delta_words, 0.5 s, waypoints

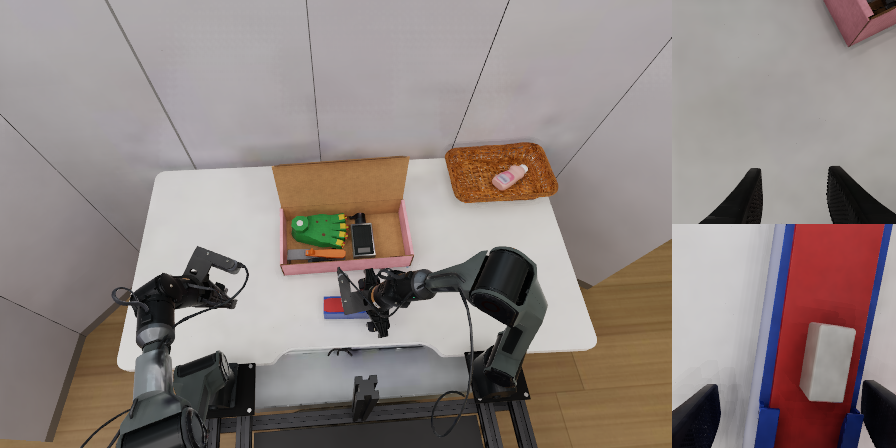R 54 1015 317, -24 96 13, -19 -18 97, 78. L -295 879 319, 15 91 38, 93 -1 -35, 35. Camera 1051, -2 88 48, 100 2 0

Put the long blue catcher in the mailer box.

R left 22 up 7 away 3 tipnear 10 cw 9 tipright 4 open 1 L left 1 up 5 near 1 tipaway 0 open 1
